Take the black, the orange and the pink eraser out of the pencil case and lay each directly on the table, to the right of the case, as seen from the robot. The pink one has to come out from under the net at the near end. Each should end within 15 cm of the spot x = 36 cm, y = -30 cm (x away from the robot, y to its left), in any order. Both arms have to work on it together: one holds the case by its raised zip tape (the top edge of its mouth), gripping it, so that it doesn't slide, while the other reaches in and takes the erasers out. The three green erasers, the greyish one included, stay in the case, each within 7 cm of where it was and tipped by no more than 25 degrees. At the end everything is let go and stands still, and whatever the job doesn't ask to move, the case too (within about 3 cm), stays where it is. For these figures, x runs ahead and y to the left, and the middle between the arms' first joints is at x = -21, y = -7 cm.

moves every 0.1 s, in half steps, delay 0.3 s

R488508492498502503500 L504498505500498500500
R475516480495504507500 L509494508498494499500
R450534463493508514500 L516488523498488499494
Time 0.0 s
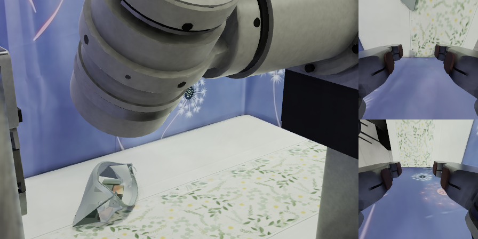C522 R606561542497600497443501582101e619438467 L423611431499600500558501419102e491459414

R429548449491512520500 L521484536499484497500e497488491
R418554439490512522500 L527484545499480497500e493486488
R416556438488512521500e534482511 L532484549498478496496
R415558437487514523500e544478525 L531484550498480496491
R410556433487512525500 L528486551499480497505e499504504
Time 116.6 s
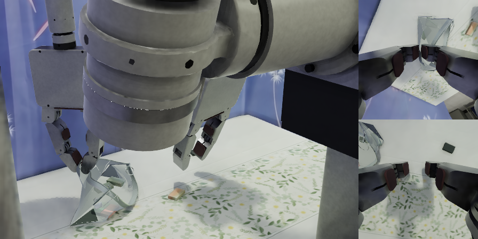C522 R507630510475593526569498572059e597514534 L445625486504600499597496474019e486482429

R466520450487486487500
R472526456492490490500e456496441
R483522471496492492500e470488452
R487512487
R493504495
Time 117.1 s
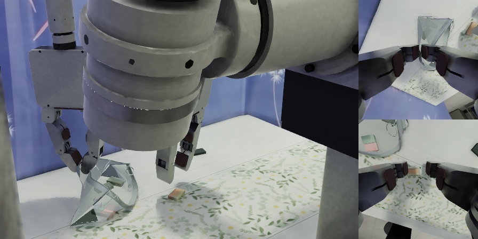C522 R498632494486599507554501584061e587509522 L445625486504600499597496474019e486482429

Re497492493
Re499490494
hold
hold
hold
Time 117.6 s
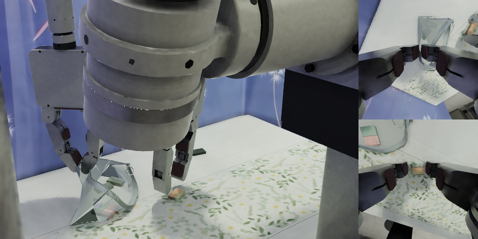C522 R496635491489599505552502585062e583508516 L445625486504600499597496474019e486482429

hold
hold
hold
hold
hold
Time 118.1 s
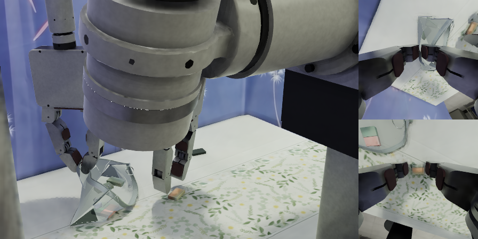C522 R496635491489599505552501585061e583507516 L445625486504600499597496474019e486482429

hold
hold
hold
hold
hold
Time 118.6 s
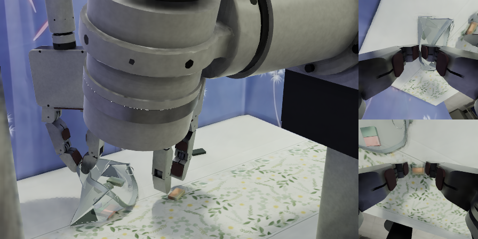C522 R496635491489599505552501585061e583507516 L445625486504600499597496474019e486482429

hold
hold
hold
hold
hold
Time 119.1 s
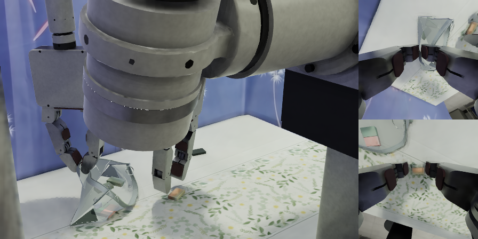C522 R496635491489599505552501585061e583507516 L445625486504600499597496474019e486482429

hold
hold
hold
hold
hold
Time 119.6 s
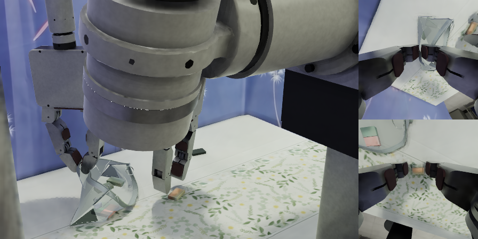C522 R496635491489599505552501585061e583507516 L445625486504600499597496474019e486482429

hold
hold
hold
hold
hold
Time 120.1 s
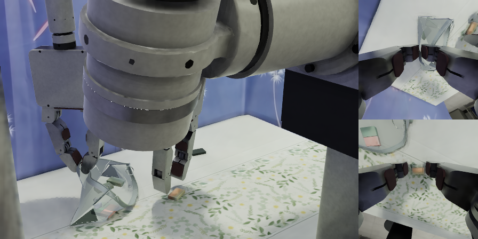C522 R496635491489599505552501585061e583507516 L445625486504600499597496474019e486482429

hold
hold
hold
hold
hold
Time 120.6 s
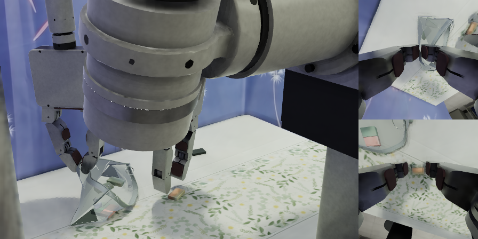C522 R496635491489599505552501585061e583507516 L445625486504600499597496474019e486482429

hold
hold
hold
hold
hold
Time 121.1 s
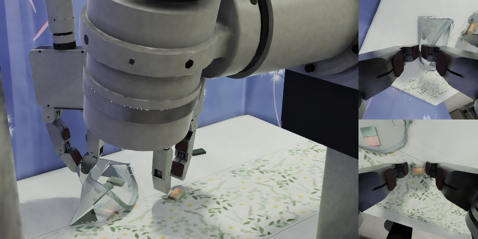C522 R496635491489599505552501585062e583507516 L445625486504600499597496474019e486482429

hold
hold
hold
hold
hold
